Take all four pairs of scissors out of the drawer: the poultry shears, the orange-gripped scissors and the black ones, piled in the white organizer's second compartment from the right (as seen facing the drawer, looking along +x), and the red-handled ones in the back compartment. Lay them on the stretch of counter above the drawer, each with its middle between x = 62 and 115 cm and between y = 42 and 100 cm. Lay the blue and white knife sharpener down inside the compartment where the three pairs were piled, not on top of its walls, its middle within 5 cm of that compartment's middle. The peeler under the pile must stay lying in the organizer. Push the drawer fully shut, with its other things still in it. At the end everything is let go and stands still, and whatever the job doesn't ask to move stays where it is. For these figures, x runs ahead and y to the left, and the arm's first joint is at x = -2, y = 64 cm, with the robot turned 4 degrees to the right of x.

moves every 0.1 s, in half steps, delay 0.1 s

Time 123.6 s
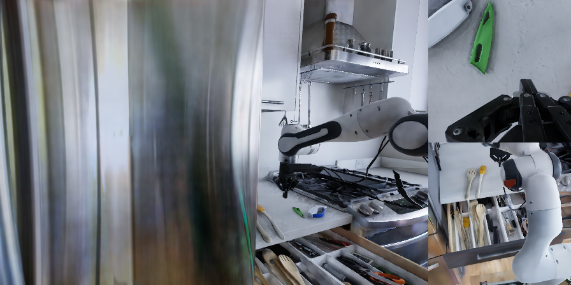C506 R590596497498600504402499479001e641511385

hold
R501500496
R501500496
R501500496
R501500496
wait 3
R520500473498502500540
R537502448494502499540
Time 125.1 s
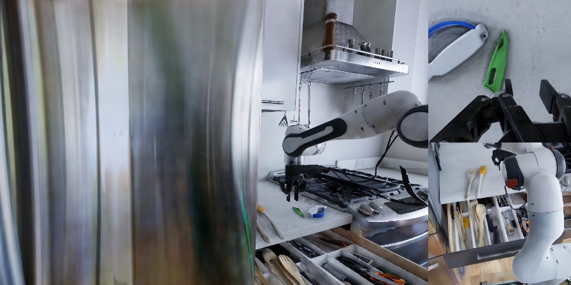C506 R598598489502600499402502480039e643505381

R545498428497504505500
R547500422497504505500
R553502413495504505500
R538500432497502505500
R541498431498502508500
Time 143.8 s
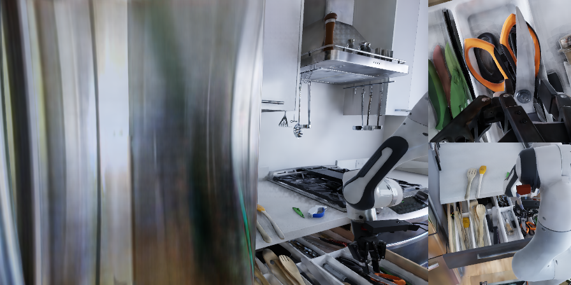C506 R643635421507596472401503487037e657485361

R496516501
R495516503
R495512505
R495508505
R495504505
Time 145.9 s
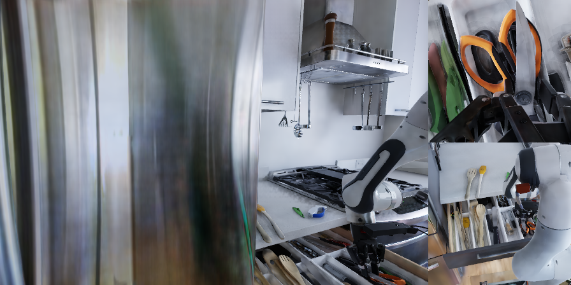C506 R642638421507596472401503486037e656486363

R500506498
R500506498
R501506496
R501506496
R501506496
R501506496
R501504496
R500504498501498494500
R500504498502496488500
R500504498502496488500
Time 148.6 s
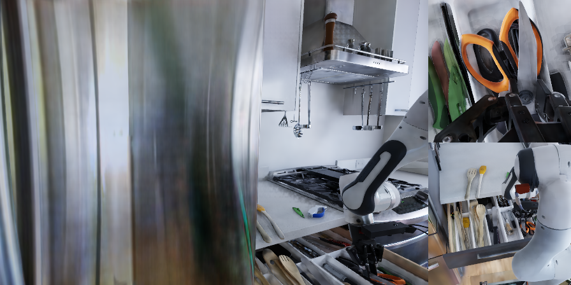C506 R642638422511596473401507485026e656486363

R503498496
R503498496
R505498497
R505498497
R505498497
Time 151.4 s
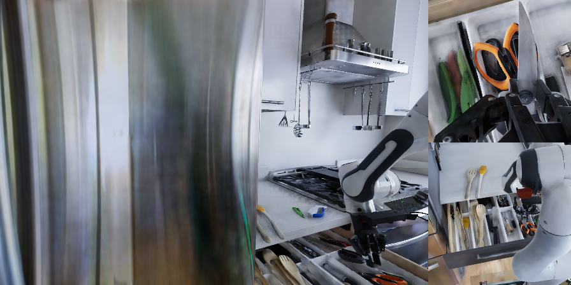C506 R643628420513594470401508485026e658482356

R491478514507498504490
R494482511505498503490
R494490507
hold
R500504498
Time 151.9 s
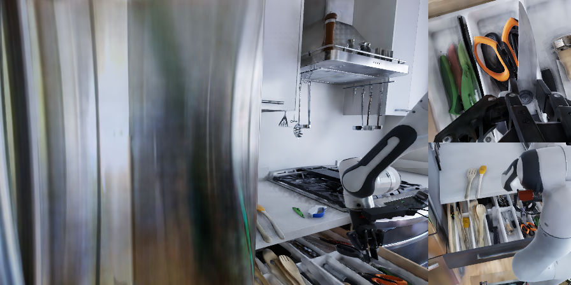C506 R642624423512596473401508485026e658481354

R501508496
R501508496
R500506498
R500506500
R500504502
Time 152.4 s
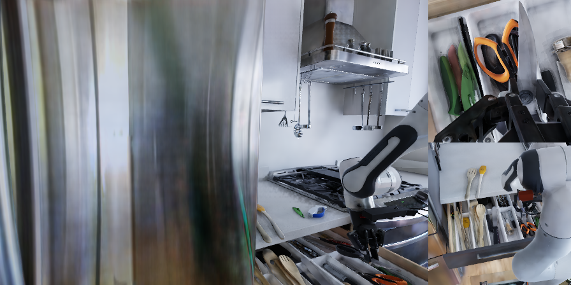C506 R642624422512595473402507484026e659481353

R500504502
R500504502
R499504504
R494470507508498502490
R491436513513496505490
R488390518521494506490
R486352520527492510490
R474340529529490510490
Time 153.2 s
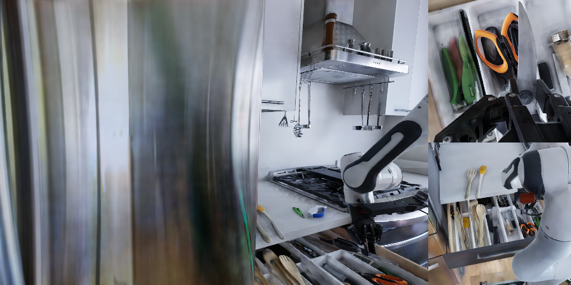C506 R641618426510597479402506483026e660479349

R464344538529488508490
R454388546520490504490
R450432555510494502490
R446466566504496499490
R460488557
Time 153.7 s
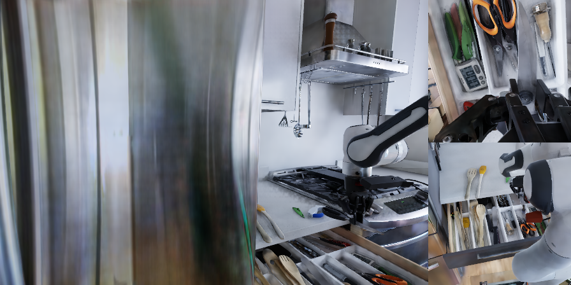C506 R633595435504600496402503478026e664475336

R456498565
R451504572
R442502582496502497490
R449500569
R445500570498504498490
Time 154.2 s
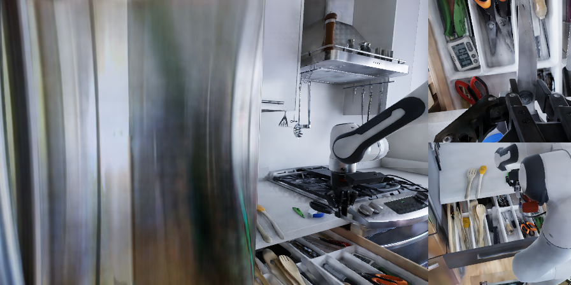C506 R626595446504600498403503476026e660478345

R442500574
R437500581498504500490
R448500565
R447502569
R444502572496506499490
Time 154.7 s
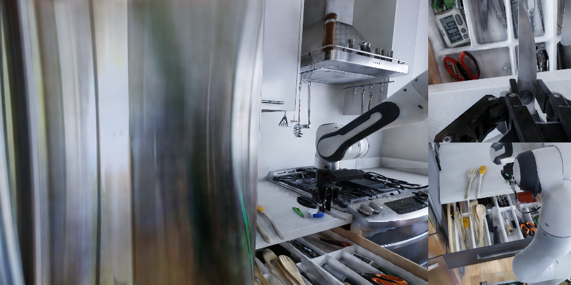C506 R617595458503600500403503475026e655482355

R437500581498506500490
R446500566
R443502568
R440504572496504499490
R435502581498504500490
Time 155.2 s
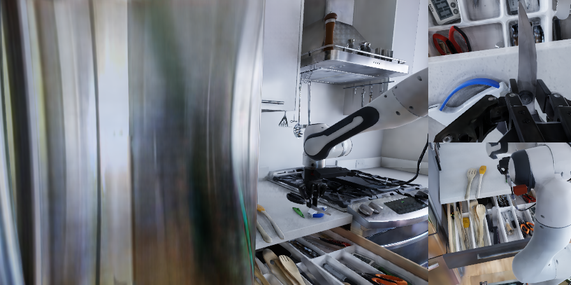C506 R609595470503600501403503474026e651488364

R446504566
R443506570
R442508574498506498490
R436506583
R446508566
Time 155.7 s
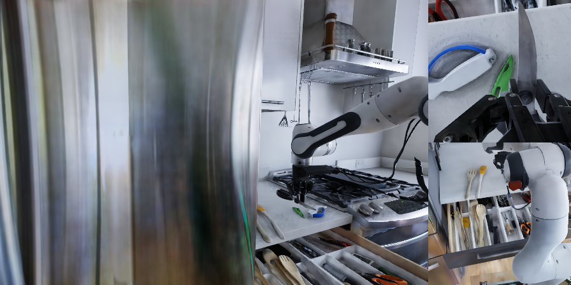C506 R600596482502600503404503474026e646496374

R450526565498504500490
R457540563
R459546559
R463546552
R470544539
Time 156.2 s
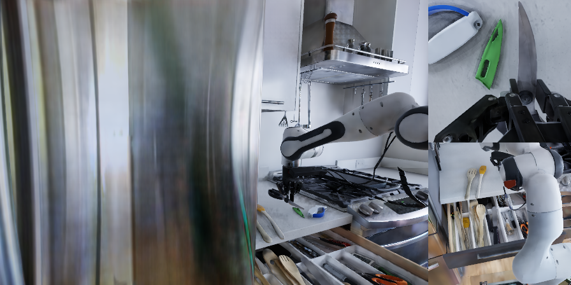C506 R593600493502600504404503474026e641507382

R476538528
R482532519
R485526511
R488520508
R489518504
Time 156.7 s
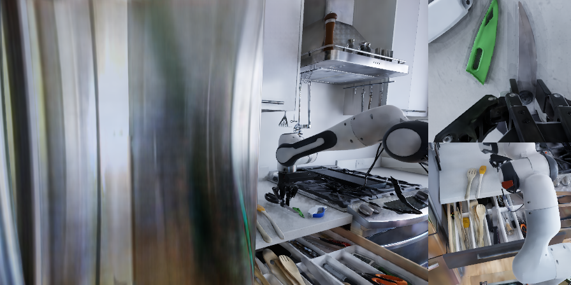C506 R591607497502600504404503473026e639516387

R489518502
R492520500
R492518498
R492514500
R490508500
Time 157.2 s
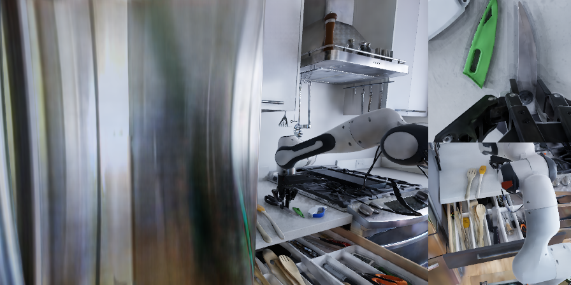C506 R591610497502600503404503473026e638517388

R489504502500506500514
R489502502500506500512
R489502502500506500512
R492504500500504500505
R496510499
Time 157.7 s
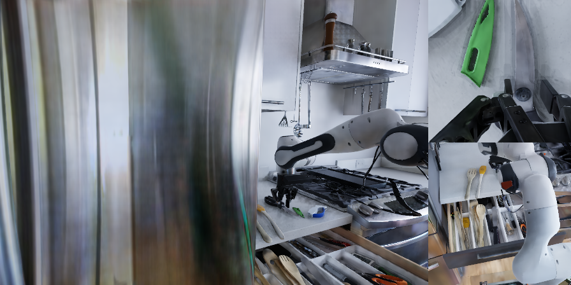C506 R590610498502600504403503475038e638518388

R500512498
R502510498
R502504498
hold
R502496498
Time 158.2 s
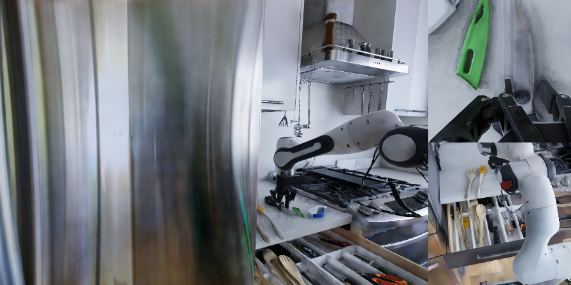C506 R589612498502600503403503476038e638519389

R502496498
R502496498
R502498498
R503498496
R502498498
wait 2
R503468496
R503438496
R518428473498496500500
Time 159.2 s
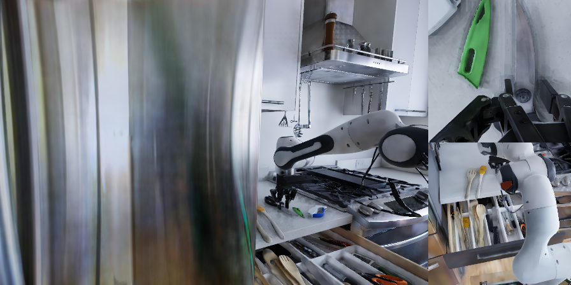C506 R589610498502600503403503476038e638518388

R535428450496494499500
R543442437496492499500
R555466419494488499500
R564486405492486500500
R570498398492486500500
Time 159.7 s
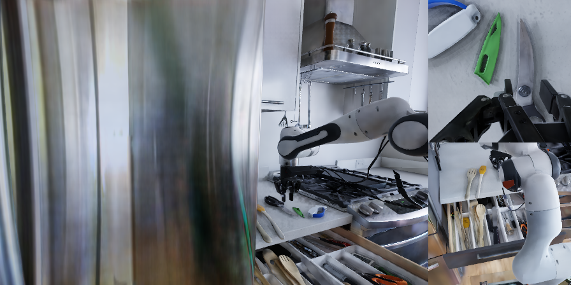C506 R594599493503600501404504474038e640510384

R553502419495488503500
R551502419499488504500
R552500415499488504500
R556500405499486506500
R544498423501488506500
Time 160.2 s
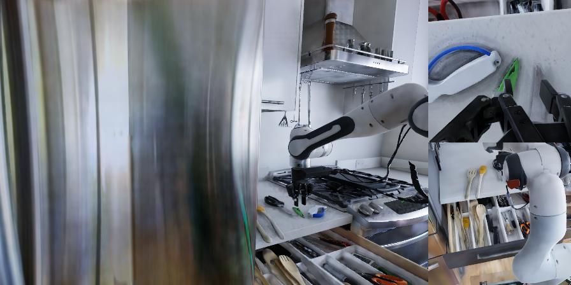C506 R604600480505600496405504469038e645499376

R547498422501488506500
R550498416501486506500
R556500407499486506500
R544498425501488504500
R544498423501488504500
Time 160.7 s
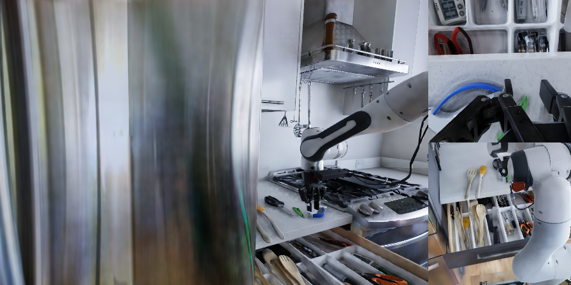C506 R613600468505600493407503464038e650490368

R547500422501486506500
R554504413501486506500
R543502431503488507500
R545508430503488505500
R546512424503488505500
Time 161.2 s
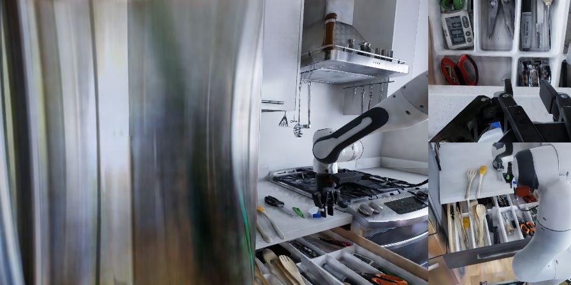C506 R621601456506599490408501460038e655485360

R552520417503486505500
R540514433503488505500
R542520433503488505500
R545526432503488505500
R550534424503486507500
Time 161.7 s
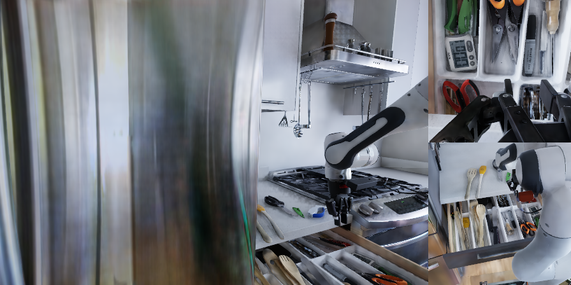C506 R629604445506599487410500456038e658481353

R539526441505488505500
R539530441505490505500
R539534439505488505500
R545542432503488505500
R537532446505490505500
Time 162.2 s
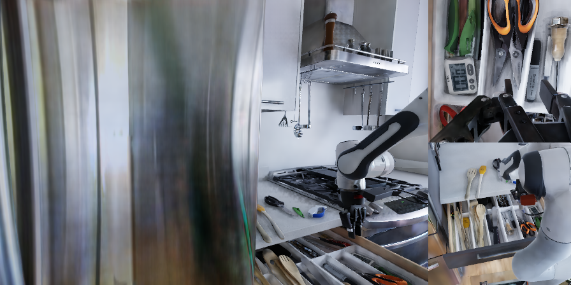C506 R636611435507599485412498452038e660479349

R538534444505490505500
R537532446505488505500
R538532444505488505500
R535530448505488503500
R526518462507490504500
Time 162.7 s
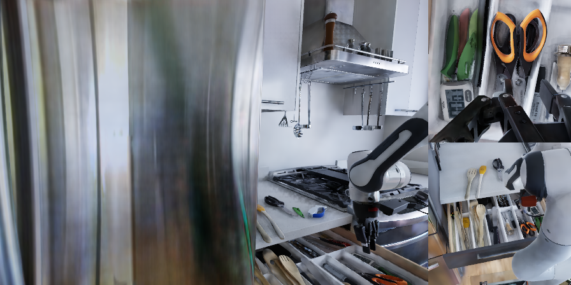C506 R643619425507598482414497449038e661478347

R522512470507490504500
R519508475507492504500
R519508477507492504500
R519508479507492504500
R518508481507492504500
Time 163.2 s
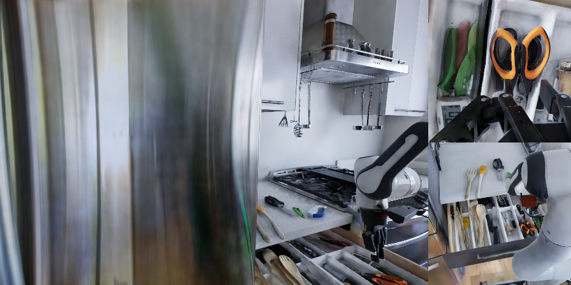C506 R646623420506598481415496447038e662478346

R516506481508492502500
R516506483508492502500
R516504483508492502500
R515500487508492502500
R512498492508492502500
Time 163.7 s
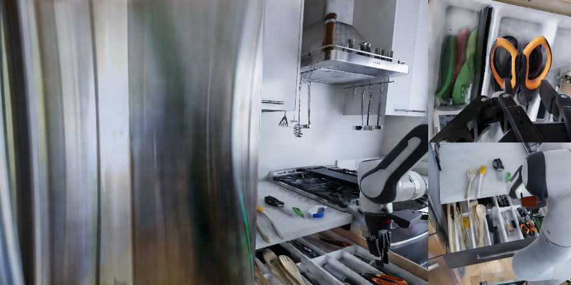C506 R648625417506598481416495447038e662478346

R511496496510492502500
R509494498510492502500
R509494498510492502500
R509494496508494502500
R507494495506494501500
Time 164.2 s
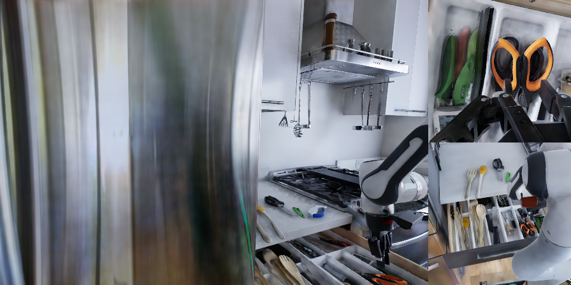C506 R649625417506598482416495445038e663478345

R505494495
R500496498
hold
hold
R498504502
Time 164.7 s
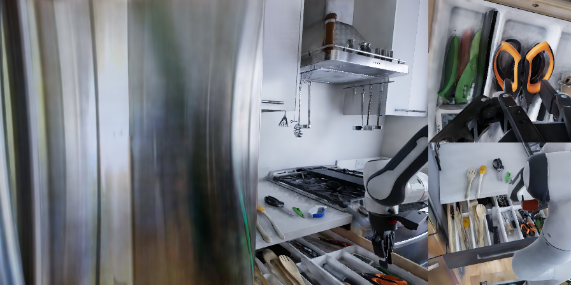C506 R650624416506599485418496443038e664477343

R500504502
R500504502
R500504502
R500504502
R500504502
R500504502
R501526494
R504544489
R506556483498500502500
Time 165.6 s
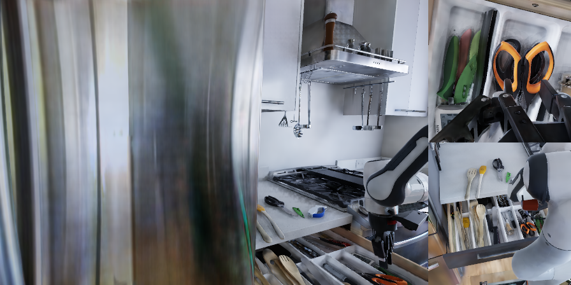C506 R650625416506599485418496443038e663477343

R506558483
R502542488
R502534492
R499528496
R499524496
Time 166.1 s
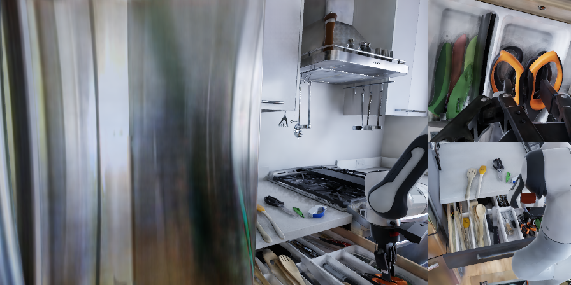C506 R651634413506598484418496443038e662479349

R499520496
R499518496
R499518496
R498518498
R498516498
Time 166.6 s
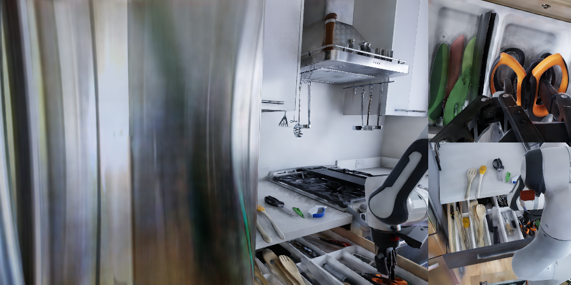C506 R651637413507598484418496443038e661480352

R498516498
R498510498
R496506497
R496504497
hold
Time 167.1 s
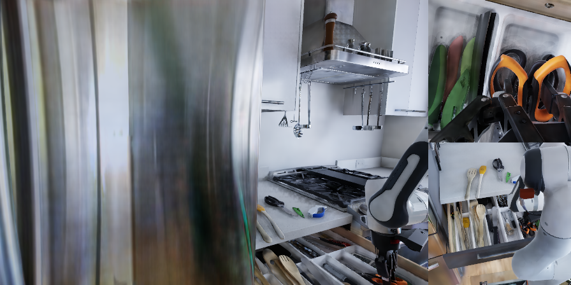C506 R651639413507598484418496443038e661481354

hold
hold
R498502500500500502463
R498500500500500502463
R498500500500500502466
R500500500500500500475
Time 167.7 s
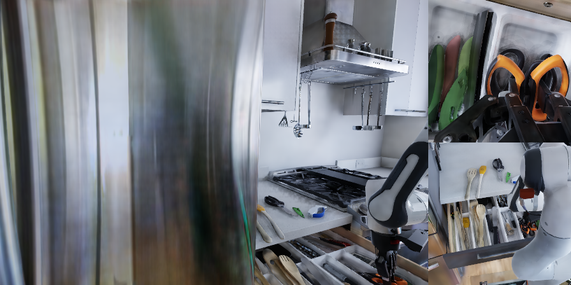C506 R651639412505599484418495443026e661481354

R500500500500500500475
R500500500500500500475
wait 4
R500472502
R499444504
R496412507
R496384509502502500490
R492356521508508502490
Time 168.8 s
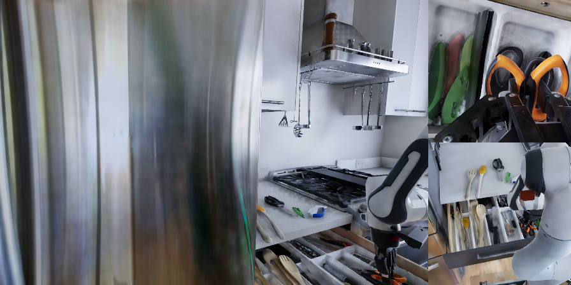C506 R650635413505599484418495443026e662480350

R489342526516514503490
R488334530520520504490
R488334530521522506490
R489350524517522506490
R490370518516520503490
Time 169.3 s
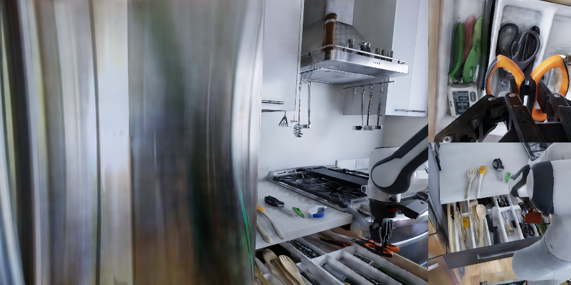C506 R647611421501600496415498448026e667475331

R496410507508514502490
R498446498502510500490
R501470494498508498490
R502484492496508497490
R504486493496506497490
